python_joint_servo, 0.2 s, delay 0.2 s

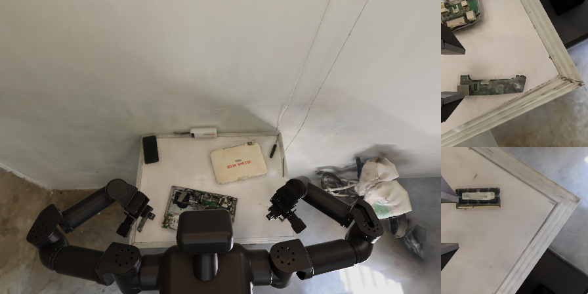R joints -70 -80 87 -127 55 -72 47, 230 -310 63, -2 1 -100, -57 82 2, 46. L joints -63 76 -81 -124 -44 -67 -60, 243 289 60, -2 0 -100, 46 89 -1, 44. Camera -3 -30 1266, 44 -3 -90, -3 -100 2
right.servo_j([-1.220, -1.404, 1.510, -2.216, 0.952, -1.260, 0.821])
right.gripper.move(0.046)
left.servo_j([-1.091, 1.334, -1.407, -2.169, -0.759, -1.161, -1.047])
left.gripper.move(0.044)

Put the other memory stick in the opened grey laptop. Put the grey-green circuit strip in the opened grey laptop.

right.servo_j([-1.207, -1.453, 1.494, -2.202, 1.130, -1.292, 0.645])
right.gripper.move(0.047)
left.servo_j([-1.056, 1.406, -1.401, -2.201, -0.867, -1.153, -0.942])
